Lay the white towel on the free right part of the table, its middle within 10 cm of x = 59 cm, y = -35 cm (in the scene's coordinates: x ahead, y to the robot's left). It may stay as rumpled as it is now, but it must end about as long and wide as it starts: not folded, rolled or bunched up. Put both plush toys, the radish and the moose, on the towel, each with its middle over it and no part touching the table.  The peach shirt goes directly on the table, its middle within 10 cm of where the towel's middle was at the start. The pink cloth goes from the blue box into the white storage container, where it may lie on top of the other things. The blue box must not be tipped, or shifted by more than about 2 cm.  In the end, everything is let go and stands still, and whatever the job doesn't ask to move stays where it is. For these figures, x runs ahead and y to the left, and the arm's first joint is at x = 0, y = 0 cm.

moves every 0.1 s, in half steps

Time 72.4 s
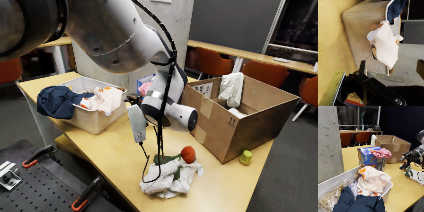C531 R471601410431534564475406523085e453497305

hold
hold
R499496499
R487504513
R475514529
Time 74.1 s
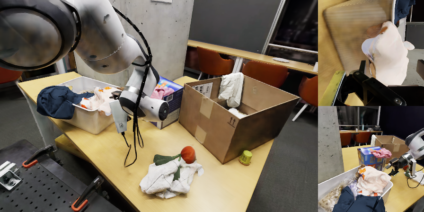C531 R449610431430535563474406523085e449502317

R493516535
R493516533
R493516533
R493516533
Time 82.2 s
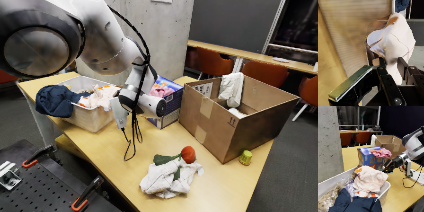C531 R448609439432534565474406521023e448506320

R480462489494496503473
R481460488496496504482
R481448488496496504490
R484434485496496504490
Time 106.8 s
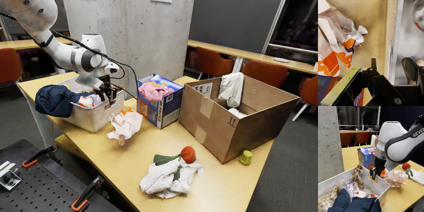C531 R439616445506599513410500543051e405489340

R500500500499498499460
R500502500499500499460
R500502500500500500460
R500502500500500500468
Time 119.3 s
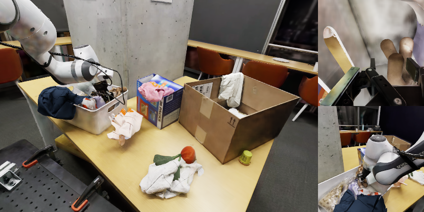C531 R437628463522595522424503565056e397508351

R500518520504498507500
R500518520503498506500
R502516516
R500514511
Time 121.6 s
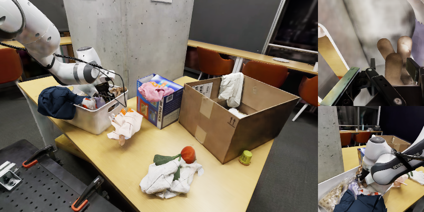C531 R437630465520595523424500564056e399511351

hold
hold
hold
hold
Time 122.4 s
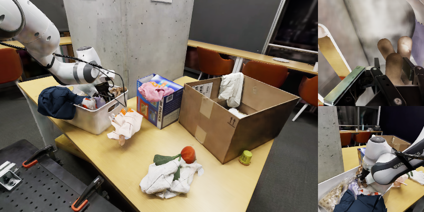C531 R437630465520595523424500564039e399510351

R500500503501500499460
R501502501500500500465
R503502500500502500472
R503502500500502500475
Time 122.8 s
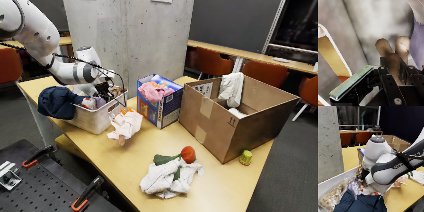C531 R436630465520595524423500564023e399510351

R503502500500502500476
R503502500500502500477
R503502500500500500477
R500478497
R499452496
R494408489
R491370483
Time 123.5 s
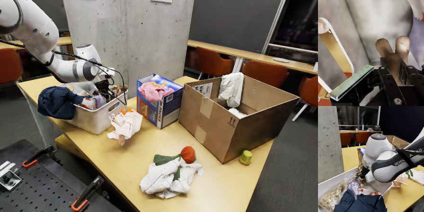C531 R437625466520595525424499565023e398506350

R484340473497490500490
R480326464496482501490
R478324451494476500490
R477328441493472502490
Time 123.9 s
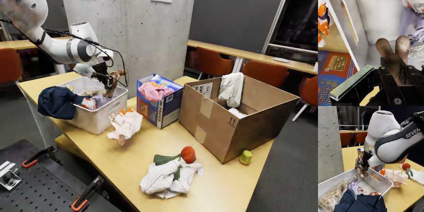C531 R437601464519594527420499560022e397491343

R488346418493468502490
R501362398494464503490
R518404387494466503490
R528438382494470503490
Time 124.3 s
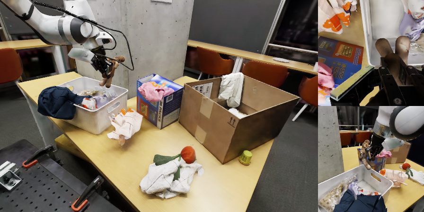C531 R439582453516595528412501548022e399476331

R530464386497472503490
R514480416499478504490
R514484425503480503490
R517486428503480503490
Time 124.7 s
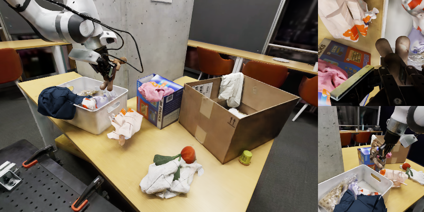C531 R445581439513595527408501539022e402468321

R526484422504478501490
R523482436504482501490
R527480435504482501490
R529480433504480501490
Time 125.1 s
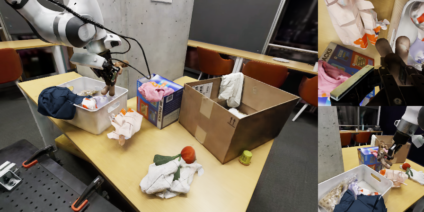C531 R450581428510596527405500532022e404464315

R533480429504478501490
R527480443506482500490
R532480442504482499490
R532480439504482499490
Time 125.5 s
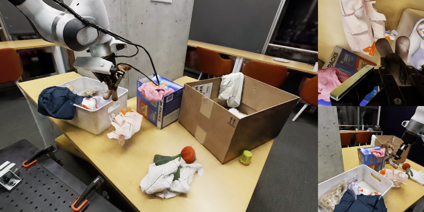C531 R456581417507596528403500525022e405461309

R537482433506480500490
R532482444506482500490
R536482443506482497490
R539482443506482497490
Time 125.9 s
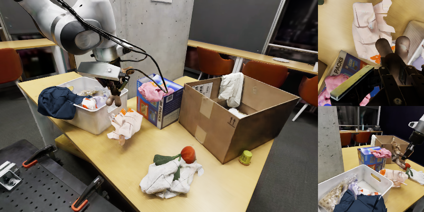C531 R461582406504596528402499518022e406459303

R543484436506480497490
R536482449506482497490
R540484447506482497490
R540484447504482499490
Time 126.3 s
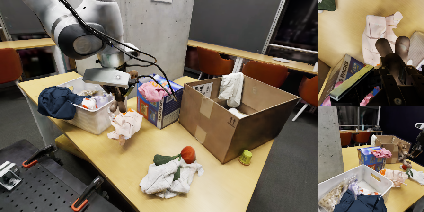C531 R468583396503596529401500511022e406458299

R544486440504480499490
R536484451503482500490
R537484447503482500490
R542484446503482500490
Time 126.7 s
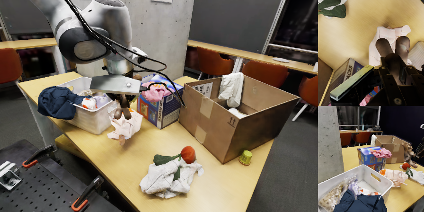C531 R475584386501595530400500504022e407457296

R547486437503480500490
R542486448503482500490
R544486446504482501490
R547488446504482501490
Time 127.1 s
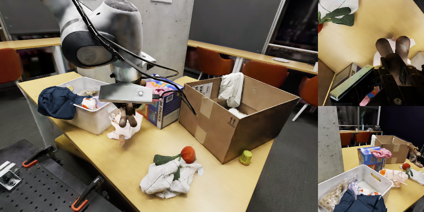C531 R481585376499595530400500497022e409457294

R553490440504480501490
R545488451503484500490
R549488450503482500490
R552490450503482500490
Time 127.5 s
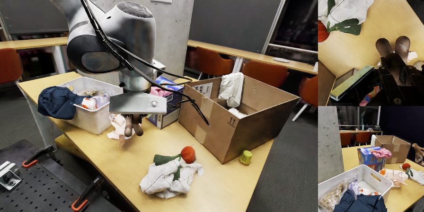C531 R487586366497596529401500490022e411457292

R559490445504480501490
R553490457504484501490
R557494458504482501490
R563502458504480501490
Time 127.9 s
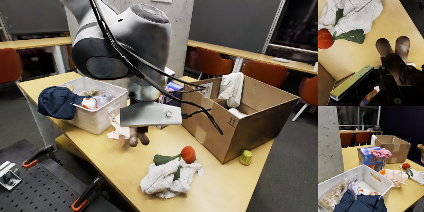C531 R493587356495596529401500483022e412457290

R570510454504478501490
R563510464504482501490
R562526468504482501490
R560540472504482501490
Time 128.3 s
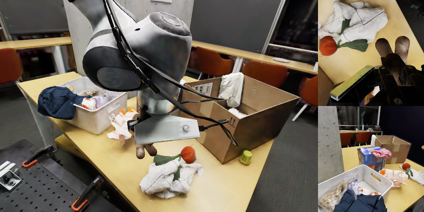C531 R499590347493596529403500476022e417458290

R562552471504480501490
R555544478504484501490
R549556487504488501490
R545566497504492501490
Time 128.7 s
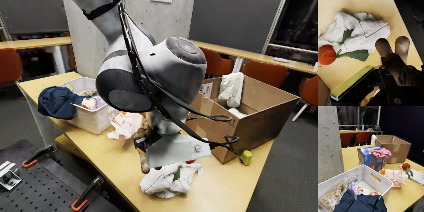C531 R503599341490596528405499470022e424462291

R544578501504494501490
R543566505
R540572511503496497490
R537570516504496496490
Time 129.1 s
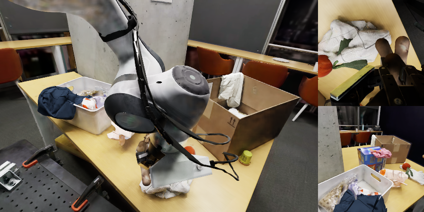C531 R505610338488596527405497469022e430467294

R534568522507498496490
R531562522507498496490
R531548522506498497490
R533538521506498497490
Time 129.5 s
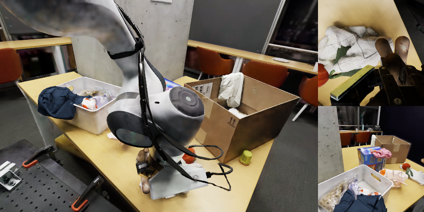C531 R505619338488596527405497469022e435471296

R533530524506498497490
R533524524507498496490
R530522524507498496490
R529520522507498496490
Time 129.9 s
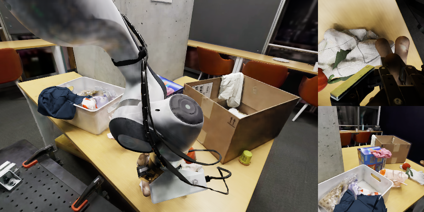C531 R505623338489596527405497469022e438474297

R529520522507498496490
R529520522507498496490
R529516522507498496490
R529510522506498497490
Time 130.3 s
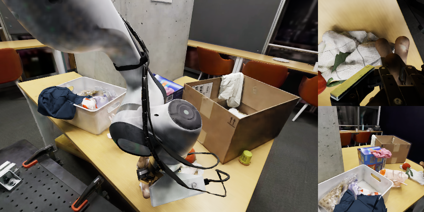C531 R505626338489596527405498469022e439475298

R529504522506498497490
R529500522506498497490
R527500521506498497490
R524500521506498497490
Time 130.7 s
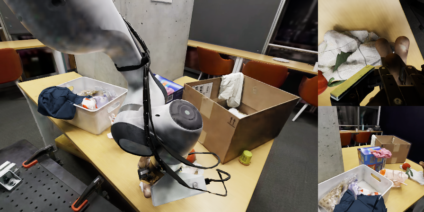C531 R506626339489596527405498469021e440476298

R521502518506498497490
R514502511
R509504506
R504502501
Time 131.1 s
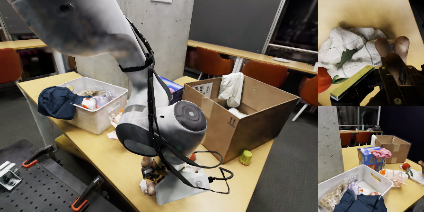C531 R509626341490595529405500468021e442477297

hold
hold
hold
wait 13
R496498499500500500527
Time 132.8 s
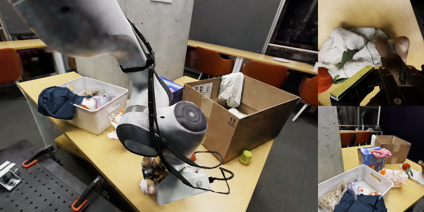C531 R509626341490595529405500468022e442477297

R496498499500500500527
R496498499500500500527
R497498500500500500519
R499496501500500500511
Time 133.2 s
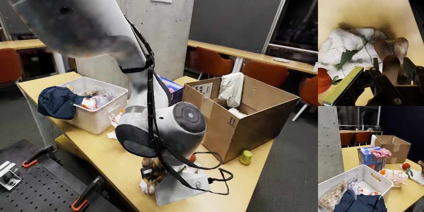C531 R509626341490595529405500468047e442477297

R500496503
R501496501
R500496500
hold
hold
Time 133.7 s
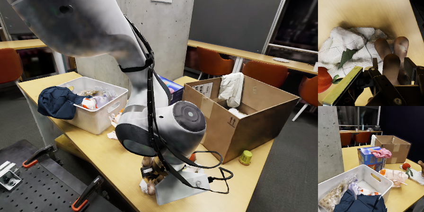C531 R509626341490595529405500468048e441477297

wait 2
R503476491
R504454484
R508414472
R508382460
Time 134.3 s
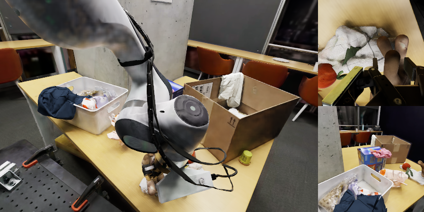C531 R511620340492595530405502468048e438474296

R497360460496502504500
R485350463493506504500
R460366484483520503500
R441386504476532502500
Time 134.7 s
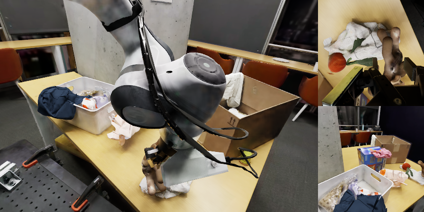C531 R511599336494596529404502473048e427464291

R427408521469540500500
R421422529467544499500
R427434535466548495500
R437442536466550495500
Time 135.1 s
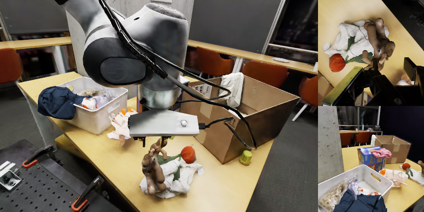C531 R500587343499599515400500493048e414457289

R445452545472540486500
R451460550474528481500
R457468550476520476500
R460476559478514473500
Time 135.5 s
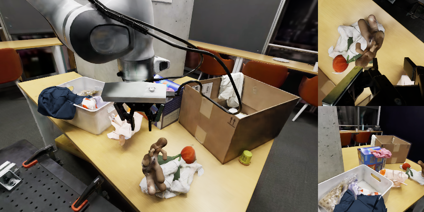C531 R492581353509600503401509506048e406455288

R466480567481510471500
R467484574483506469500
R480488555485506475500
R482490558485506475500
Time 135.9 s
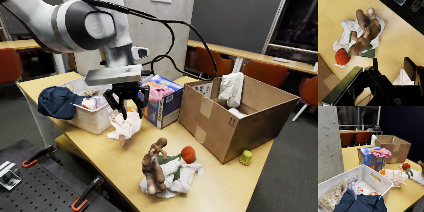C531 R484579363521598496403522506048e403454290

R487490562483506472500
R485488572481506468500
R495492562483506475500
R495496571483506472500
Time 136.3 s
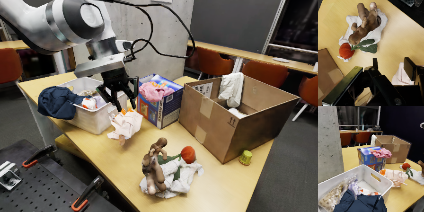C531 R478577372533594490406533505048e402455293

R500500575481506471500
R498502588478506465500
R502504572483506472500
R503506581484506471500
